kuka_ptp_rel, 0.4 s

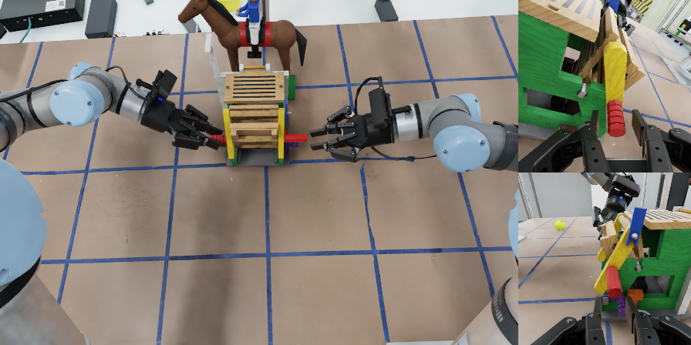R joints 76 -63 114 -111 -23 238, 555 -123 107, 3 94 -34, 100 -4 -1, 30. L joints -81 -123 -95 -92 36 107, 567 109 112, -24 -86 -45, -91 4 42, 41. Camera 175 -20 791, 40 4 -91, -2 -100 -5

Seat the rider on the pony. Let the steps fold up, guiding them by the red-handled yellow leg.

R: PTP_REL {A1 -2.12, A2 -1.08, A3 -1.10, A4 6.07, A5 -1.23, A6 -4.43}
R: GRIP(59.8)
L: PTP_REL {A1 0.81, A2 0.17, A3 0.97, A4 -2.02, A5 0.53, A6 1.10}
L: GRIP(50.1)
